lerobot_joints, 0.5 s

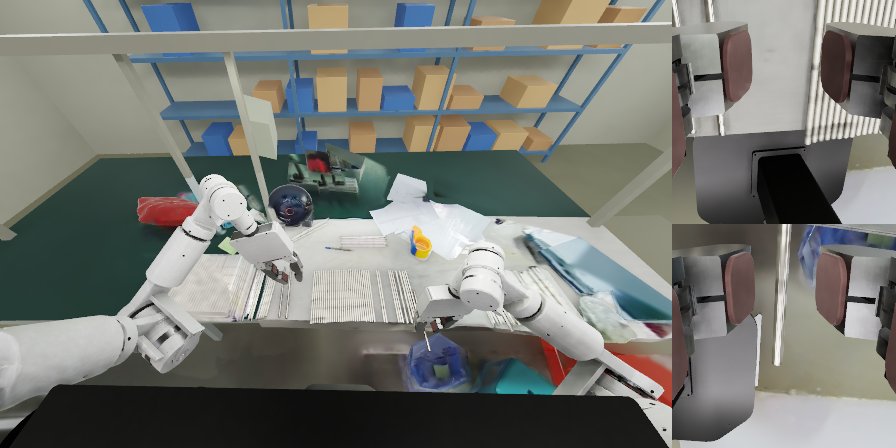R joints 123 -73 37 107 39 -110 -123, 360 -311 32, 0 0 -100, 5 -100 0, 44. L joints -119 -91 125 -99 -30 111 -52, 505 179 119, 1 -27 -96, 3 -96 27, 49. Torso joints 362. Base. Camera 63 -2 886, 69 2 -73, 2 -100 -1
{"right_j1.pos": 123.5, "right_j2.pos": -72.6, "right_j3.pos": 36.7, "right_j4.pos": 106.9, "right_j5.pos": 39.4, "right_j6.pos": -110.4, "right_j7.pos": -123.5, "right_grip.pos": 43, "left_j1.pos": -119.0, "left_j2.pos": -91.4, "left_j3.pos": 125.4, "left_j4.pos": -99.3, "left_j5.pos": -30.4, "left_j6.pos": 111.1, "left_j7.pos": -51.9, "left_grip.pos": 48, "t1.pos": 362.0, "forward.pos": 0.0, "left.pos": 0.0, "turn_left.pos": 0.0}

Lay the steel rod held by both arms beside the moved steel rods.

{"right_j1.pos": 123.5, "right_j2.pos": -72.6, "right_j3.pos": 36.7, "right_j4.pos": 106.9, "right_j5.pos": 39.4, "right_j6.pos": -110.4, "right_j7.pos": -123.5, "right_grip.pos": 46, "left_j1.pos": -119.0, "left_j2.pos": -91.4, "left_j3.pos": 125.4, "left_j4.pos": -99.3, "left_j5.pos": -30.4, "left_j6.pos": 111.1, "left_j7.pos": -51.9, "left_grip.pos": 42, "t1.pos": 362.0, "forward.pos": 0.0, "left.pos": 0.0, "turn_left.pos": 0.0}
